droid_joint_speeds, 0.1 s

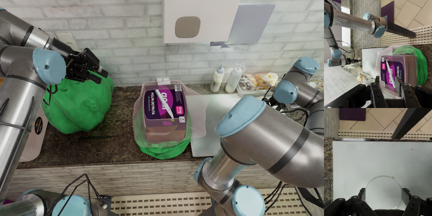R joints 43 -90 114 -114 -90 -48, 410 -552 179, 1 0 -100, -3 100 0, 77. L joints 79 -108 94 -87 -134 -16, 363 181 513, 0 -71 -71, 1 71 -71, 36. Camera -91 -1 981, 56 -2 -83, -5 -100 0

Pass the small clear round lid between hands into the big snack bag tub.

[0.62, -0.09, -0.18, 0.10, 0.42, -0.19, 0.58, 0.00, 0.00, 0.00, 0.00, 0.00, 0.00, 0.59]
